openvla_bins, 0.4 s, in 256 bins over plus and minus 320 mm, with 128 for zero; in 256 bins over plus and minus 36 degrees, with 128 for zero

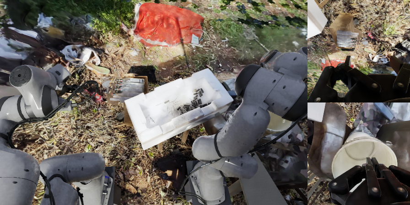R 679 -65 1121, 1 45 89, 75 -60 29, 9. L -397 -52 907, 1 8 100, -100 3 0, 89. Camera 1084, -2 -53 -85

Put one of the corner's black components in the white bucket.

127 127 129 128 128 128 0 128 128 128 128 128 128 255
